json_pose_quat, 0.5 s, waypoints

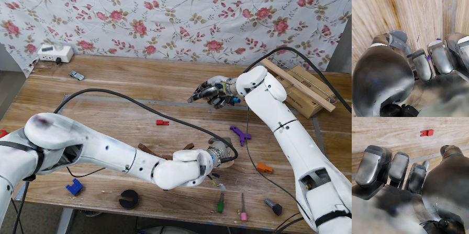R 666 -52 157, -4 88 -46, -78 26 57, 33, tips 30 -137 246, 30 -180 245, 29 -143 144, 51 -138 138, 63 -148 117. L 498 -133 28, 44 33 -84, 61 -80 1, 32, tips -44 149 230, -43 192 230, -14 157 133, 6 159 130, 23 168 117. Camera 36 -36 891, 60 4 -80, 6 -100 0
{"right": {"position": [0.666, -0.052, 0.157], "rotation": [0.209, -0.380, 0.767, 0.473], "gripper": 0.033, "thumb": [0.030, -0.137, 0.246], "index": [0.030, -0.180, 0.245], "middle": [0.029, -0.143, 0.144], "ring": [0.051, -0.138, 0.138], "little": [0.063, -0.148, 0.117]}, "left": {"position": [0.498, -0.133, 0.028], "rotation": [0.089, -0.908, -0.307, -0.273], "gripper": 0.032, "thumb": [-0.044, 0.149, 0.230], "index": [-0.043, 0.192, 0.230], "middle": [-0.014, 0.157, 0.133], "ring": [0.006, 0.159, 0.130], "little": [0.023, 0.168, 0.117]}}

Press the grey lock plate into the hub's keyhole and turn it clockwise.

{"right": {"gripper": 0.035, "index": [0.030, -0.179, 0.245]}, "left": {"position": [0.497, -0.133, 0.077], "rotation": [0.089, -0.909, -0.303, -0.273], "gripper": 0.000}}
